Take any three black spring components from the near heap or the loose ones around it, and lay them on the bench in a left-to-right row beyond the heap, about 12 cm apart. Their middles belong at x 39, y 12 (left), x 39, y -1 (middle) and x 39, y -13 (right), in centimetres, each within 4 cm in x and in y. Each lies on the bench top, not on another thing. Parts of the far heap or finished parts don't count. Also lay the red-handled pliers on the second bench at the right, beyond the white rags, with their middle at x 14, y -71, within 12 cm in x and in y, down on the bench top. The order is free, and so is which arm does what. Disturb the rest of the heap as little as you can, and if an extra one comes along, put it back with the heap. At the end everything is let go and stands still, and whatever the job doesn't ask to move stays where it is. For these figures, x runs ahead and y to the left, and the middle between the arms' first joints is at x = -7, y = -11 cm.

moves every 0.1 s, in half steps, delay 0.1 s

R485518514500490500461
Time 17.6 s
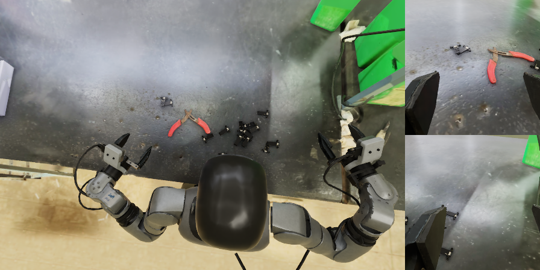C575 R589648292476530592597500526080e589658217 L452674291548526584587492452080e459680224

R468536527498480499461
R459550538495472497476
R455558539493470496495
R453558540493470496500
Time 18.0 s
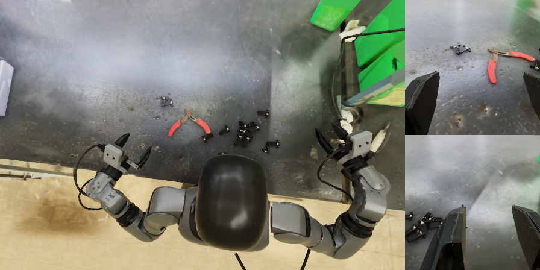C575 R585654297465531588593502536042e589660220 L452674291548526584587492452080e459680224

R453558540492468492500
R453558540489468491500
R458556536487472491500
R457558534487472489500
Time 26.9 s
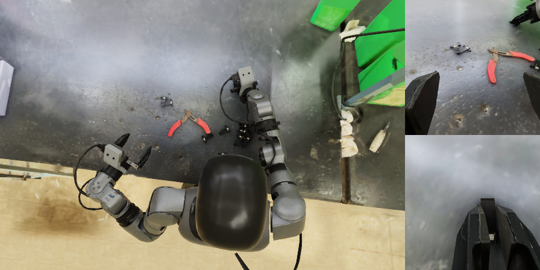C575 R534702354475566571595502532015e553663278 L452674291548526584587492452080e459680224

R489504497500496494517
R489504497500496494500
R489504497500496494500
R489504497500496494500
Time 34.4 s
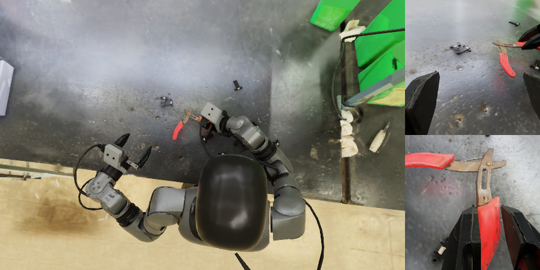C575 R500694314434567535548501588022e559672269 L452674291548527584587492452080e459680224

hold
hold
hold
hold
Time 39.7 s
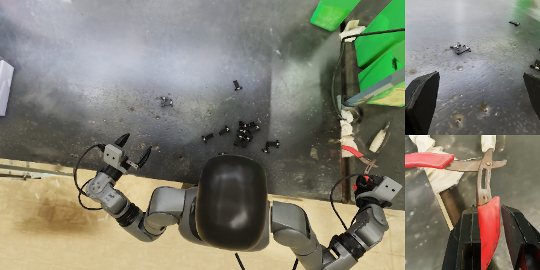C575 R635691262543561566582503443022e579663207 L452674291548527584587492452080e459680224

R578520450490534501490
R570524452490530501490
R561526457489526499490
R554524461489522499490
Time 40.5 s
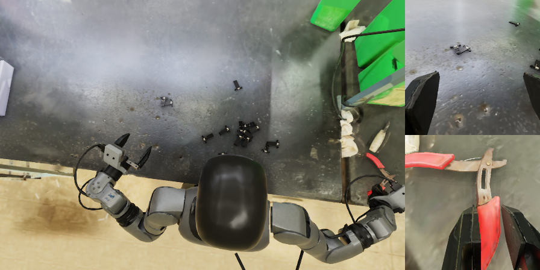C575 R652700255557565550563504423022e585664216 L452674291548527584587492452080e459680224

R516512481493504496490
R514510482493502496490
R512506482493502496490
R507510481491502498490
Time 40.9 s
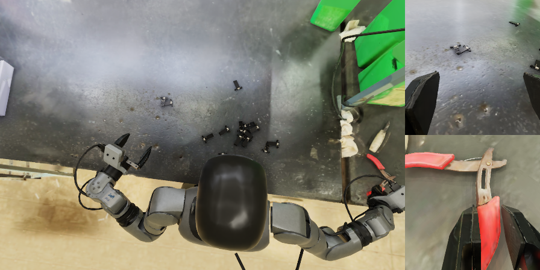C575 R654703254559565548562503421022e585664217 L452674291548527584587492452080e459680224

R508510483493500498490
R507510481493502498490
R504508482494500500519
R501506481492502500519
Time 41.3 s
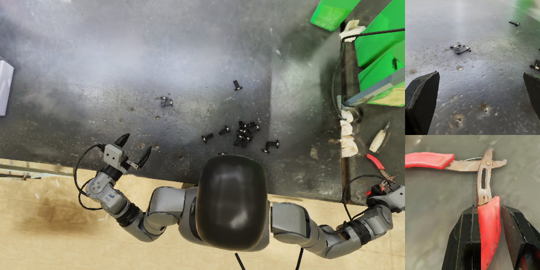C575 R655704254560564549562502421023e585665218 L452674291548527584587492452080e459680224

R501504481492502500515
R502506479492502500500
R502506479492502502500
R501504481492502502500
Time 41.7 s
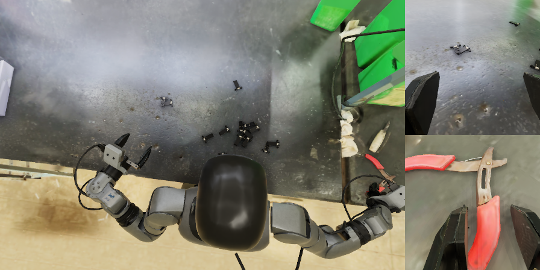C575 R655704254560564549562502422039e585665218 L452674291548527584587492452080e459680224

R500504485494502502500
R499504490
R498504494
R499504496
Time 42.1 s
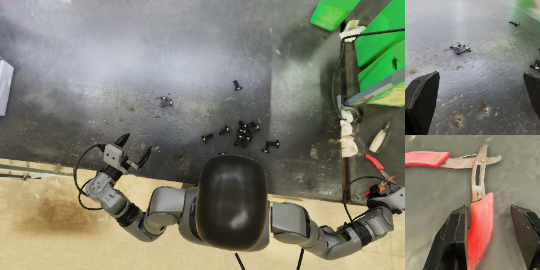C575 R655704253560565547562500421039e585664217 L452674291548527584587492452080e459680224

R499504496
R499504496
R499502498
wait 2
R499490498
R499478498
R499462502
R503448512
R499430519507496494500
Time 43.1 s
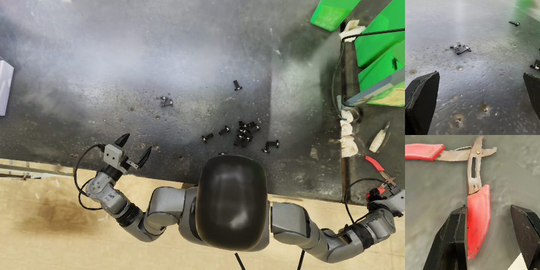C575 R654704249558569542560499420039e585663215 L452674291548527584587492452080e459680224

R494418522508494492500
R494436522511494493500
R500456525511494493500
R508468523511496493500
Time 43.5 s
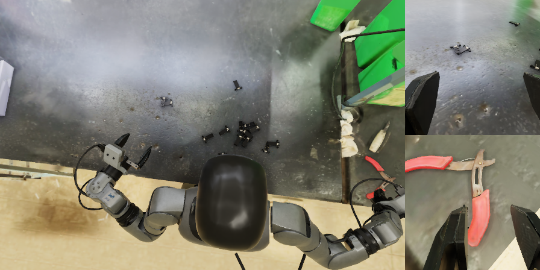C575 R652696249558569543560499420039e585661213 L452674291548527584587492452080e459680224

R508472521508496492500
R510472520508496492500
R508472521508496492500
R506480515507496494500
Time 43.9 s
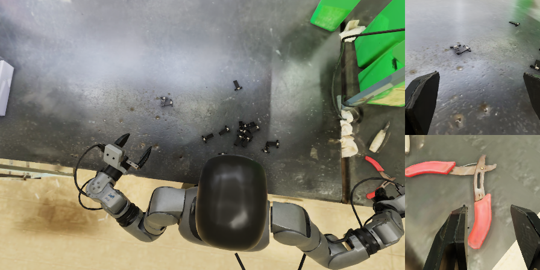C575 R652695250559568544561499420039e585661213 L452674291548527584587492452080e459680224

R505486511505498495500
R502494506
R501496504
hold
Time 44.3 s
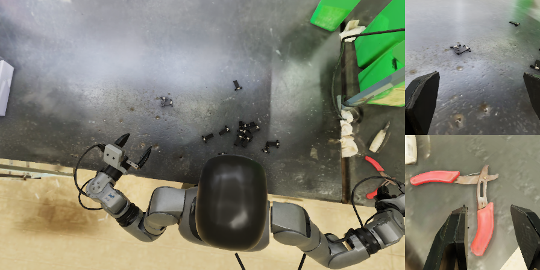C575 R653692252560566546562500421039e585661213 L452674291548527584587492452080e459680224

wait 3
L502500501e499500502
L512500507500506500500e498502507
L526500518501512498500e495504514
L540502526501520498500e491504519
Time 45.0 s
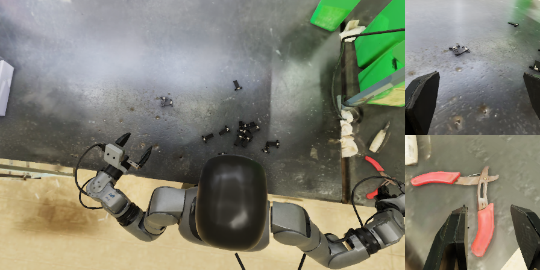C575 R653692252560565546561500421039e585661213 L453674292550526583587492451080e459680225

L556502530501526498500e488504526
L569502533499530498500e488504532
L582500534500536500500e486506539
L594500533501540502500e485504543
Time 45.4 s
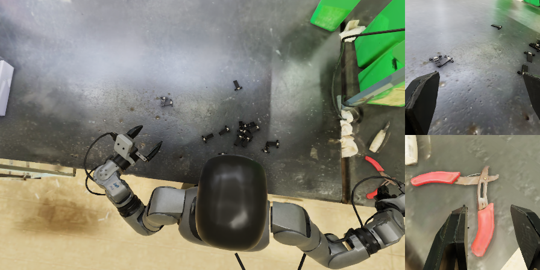C575 R653692252560565546561500421039e585661213 L463674297563524574578491438080e457681230

L600502527499544504500e486502547
L609504518500546506500e484500550
L612506509498548509500e485498552
L613508498499550511500e487496553
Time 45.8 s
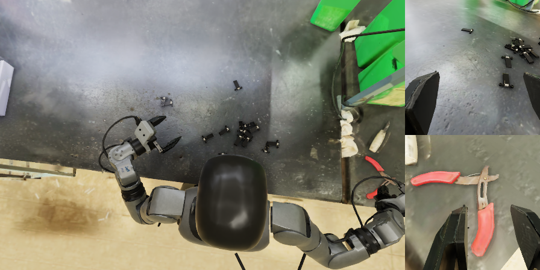C575 R653692252560565546561500421039e585661213 L480674302579526555559493419080e454682238

L611512489498550515500e488492555
L606518478499548519500e490490555
L597522469498546521500e489486553
L587526462498546523500e491484552
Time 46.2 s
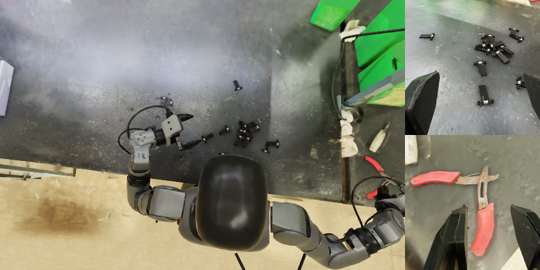C575 R653692252560565546561500421039e585661213 L499676300589534530533497406080e452680248

L575532457499544525500e493482550
L562538454499540527500e494482545
L550540453502536529500e494480541
L537540455502532529500e494480539
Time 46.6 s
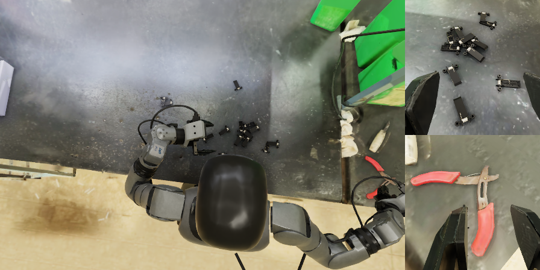C575 R653692252560565546561500421039e585661213 L512681293587548506507499400080e450677257

L526538458501530527500e495480535
L517538462500526525500e496480530
L508534467502522522500e497482526
L503530474503518520500e498484521
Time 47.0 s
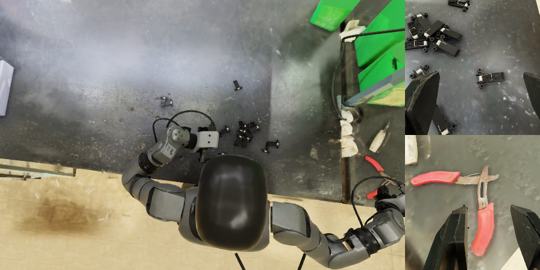C575 R653692252560565546561500421039e585661213 L516688285578562490489499401080e449673263

L501524481505514517500e499486519
L499516488504510514500e500488515
L498508494504504507500e501492510
L501502502e500496506
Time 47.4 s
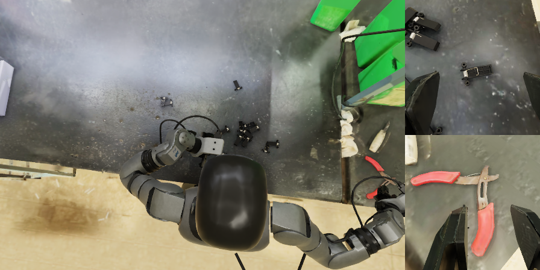C575 R653692252560565546561500421039e585661213 L516693281571569484481497402080e449671265

L502498506
L502496506
L502496506
L502496506
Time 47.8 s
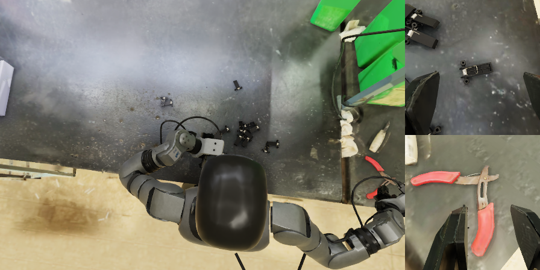C575 R653692252560565546561500421039e585661213 L516693281570570485481498402080e448671265

L502496506
L501496504
hold
hold
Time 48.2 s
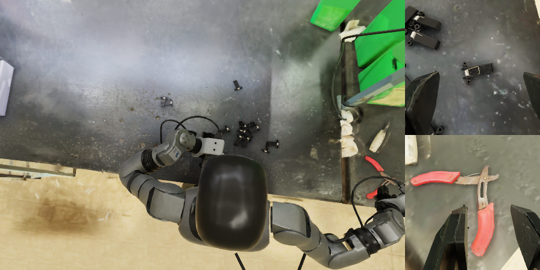C575 R653692252560565546561500421039e585661213 L516693281570570485481499402080e448671266

hold
L506510500500500500478
L512520499500502500478
L517528495500502500488
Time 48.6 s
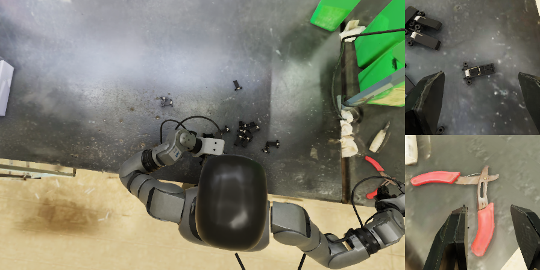C575 R653692252560565546561500421039e585661213 L517694281570570485481499402065e449671266

L518530497
L516532498
L512534497
L510532497
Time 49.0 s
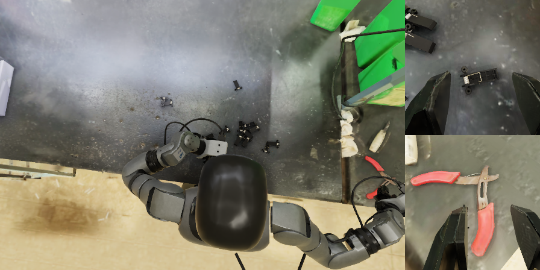C575 R653692252560565546561500421039e585661213 L519698281570570485480499402058e450673265

L508528498
L506524498
L503516497
L501510498
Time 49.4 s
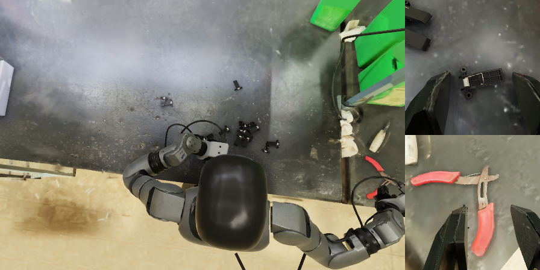C575 R653692252560565546561500421039e585661213 L520702281570569485480500402058e450674264

L499510496497500503460
L497510497497500503460
L497510497497500503460
L497508497497498503460
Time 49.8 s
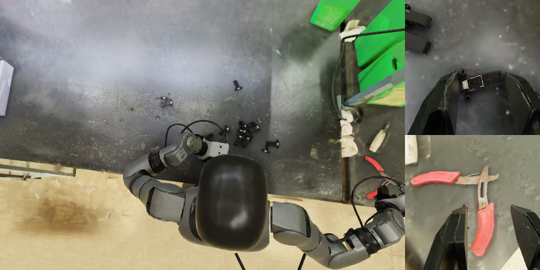C575 R653692252560565546561500421039e585661213 L521702281571569485479501402043e451674264

L497508497497498503460
L497508497497498503460
L497496497
L497484497
L495472497
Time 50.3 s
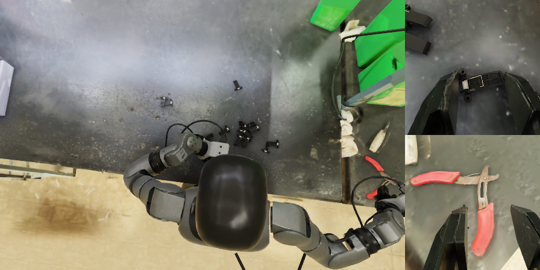C575 R653692252560565546561500421039e585661213 L521702281570570485480500402043e451674264

L499474496
L503468497
L503466497
L504458499
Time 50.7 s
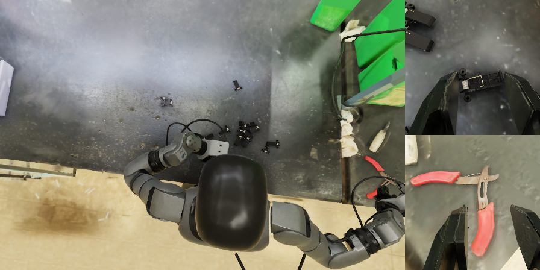C575 R653692252560565546561500421039e585661213 L520699281569571485481498402043e451673266

L503458497
L505462497
L505474495
L505486495
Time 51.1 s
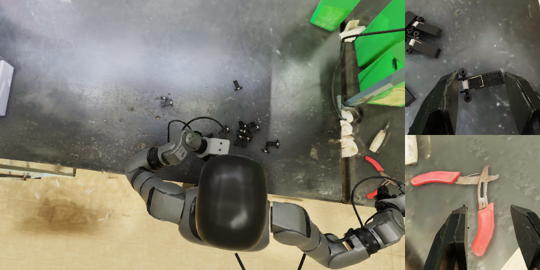C575 R653692252560565546561500421039e585661213 L520693281569571485481498402043e452672269

L503492497
L505492497
L505492497
L505492497
L504494499
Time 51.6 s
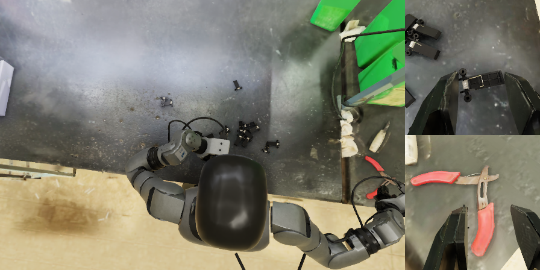C575 R653692252560565546561500421040e585661213 L520693281569570485481498402043e452672269

L502494499
L502496499
hold
hold
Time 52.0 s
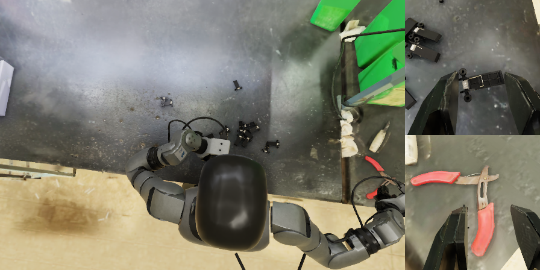C575 R653692252560565546561500421040e585661213 L520692280570570485480499402043e453672269

hold
L502500506e501500502
L506500523501492498490e503500505
L509500547505482497490e508500506
L512500574507470494490e511502509
L512498598508462492490e516502514
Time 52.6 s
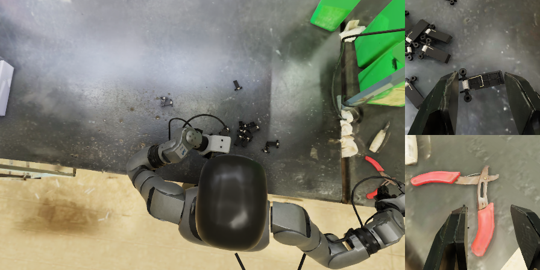C575 R653692252560565546561500421040e585661213 L522692285572569490485501401043e454672270

L509498618508454490490e519502518
L503498634508448490490e522502519
L496498644508442490490e525500522
L484498649506438490490e527498524
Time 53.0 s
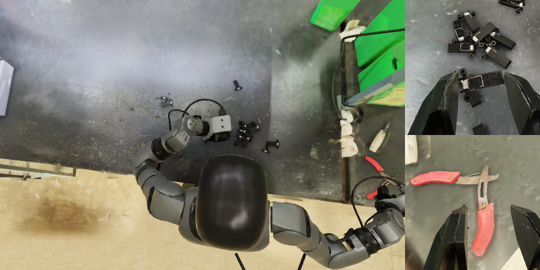C575 R653692252560565546561500421040e585661213 L524691305576564514513506401043e457672273

L472500649503436489490e529498523
L463504645501434489490e529496523
L454508637500434492490e531494523
L449514624498434492490e531492523
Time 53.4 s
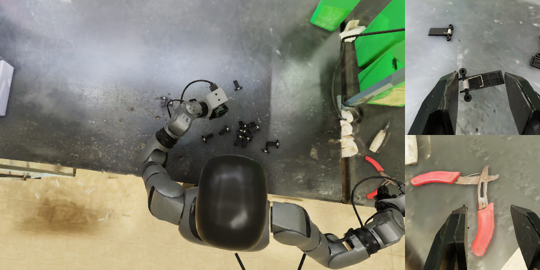C575 R653692252560565546561500421040e585661213 L520692330568559543549506413043e463672277

L444520608495438495490e530492521
L444524592493442496490e528490519
L446526577491446498490e528490519
L450528559492452500490e525490516
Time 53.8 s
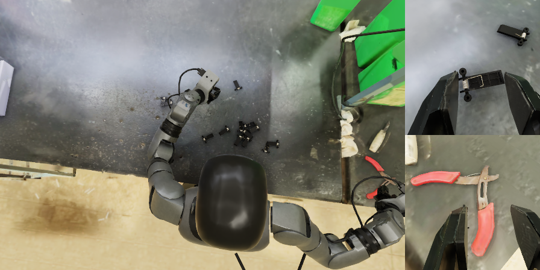C575 R653692252560565546561500421040e585661213 L511696348550560562577502436043e468671281

L458526544492460502490e521490515
L465522532492468502490e518490512
L475514523494476502490e513490511
L485506514496486501490e508494508
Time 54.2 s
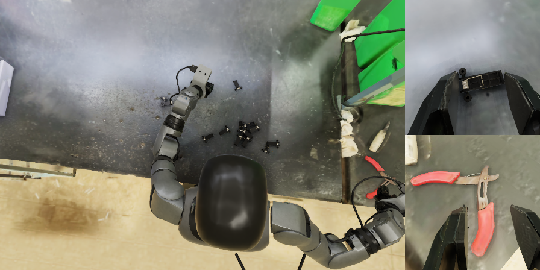C575 R653692252560565546561500421040e585661213 L504702355534564569590499456043e472670283

L492502508499494502490e503496505
L497500503
hold
hold
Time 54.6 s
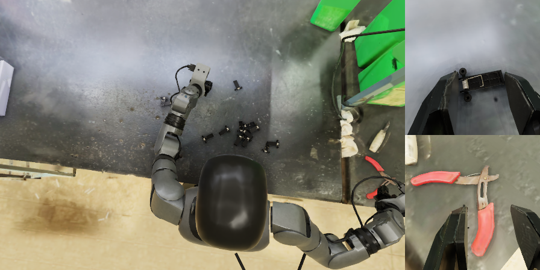C575 R653692252560565546561500421040e585661213 L503702356532565569591498460043e473669284

hold
L498500501501500502516
L498500501501500502516
L498500501501500502513
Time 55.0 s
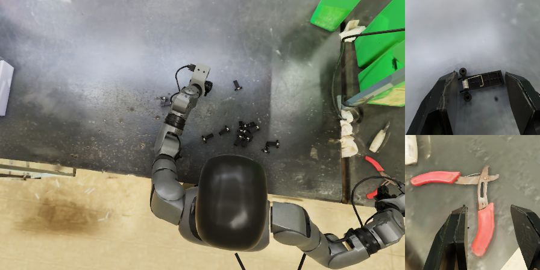C575 R653692252560565546561500421040e585661213 L503702356531565569592499460050e473669284

hold
hold
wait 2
L500486500
L500474500
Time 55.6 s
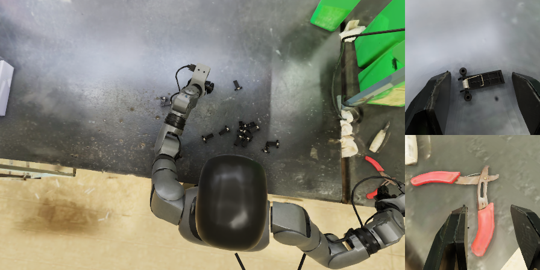C575 R653692252560565546561500421040e585661213 L503702356531565569592500460057e473669284

L500464500
L503464503
L504466499
L503464495
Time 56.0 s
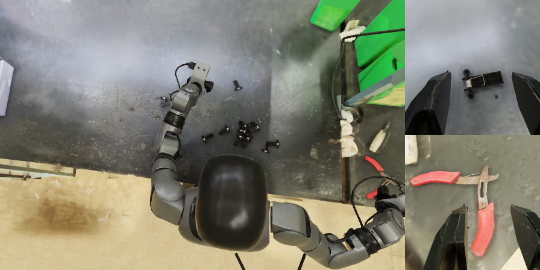C575 R653692252560565546561500421040e585661213 L502698356529566569592501460057e473668285

L503458495
L505462497
L504474499
L504484499
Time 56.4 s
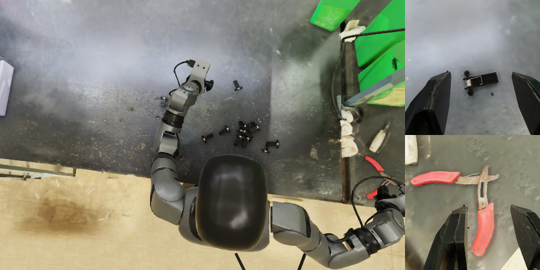C575 R653692252560565546561500421040e585661213 L502694355529566569592501460057e472667285

L504488501
L505490503
L505490503
L505490503
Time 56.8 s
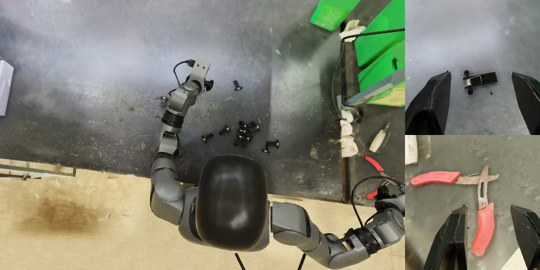C575 R653692252560565546561500421040e585661213 L502693355529566569592501460057e472667285

L502492501
L502494501
L502496501
hold
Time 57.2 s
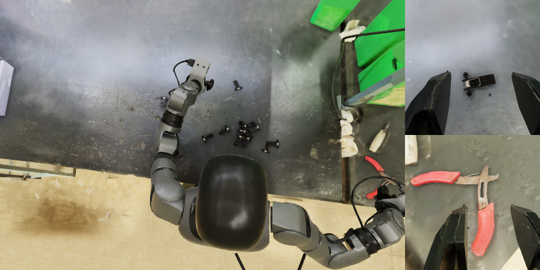C575 R653692252560565546561500421040e585661213 L503692355530565569592500460057e472667285

hold
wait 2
L501498498502502499500e496502499
L506488492506510500500e486502495
L516478483513524501500e475502492
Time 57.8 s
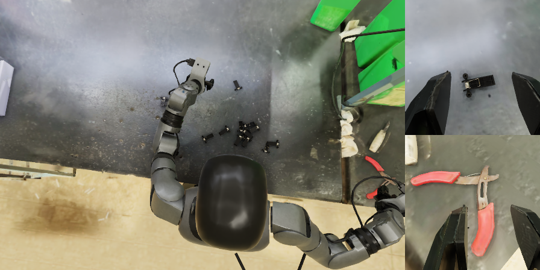C575 R653692252560565546561500421040e585661213 L503691355531564570591500459057e471666285

L528476465513538503500e463502487
L543480443514550505500e454500483
L556490415510562508500e447498479
L562506384505570509500e445496473
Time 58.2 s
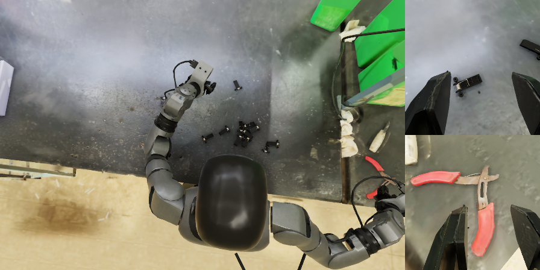C575 R653692252560565546561500421040e585661213 L506687351543559568583505444057e466666284

L561522357495576512500e447494473
L554534340487576512500e451490472
L539540336480572512500e455488473
L524540342478562510500e462490475
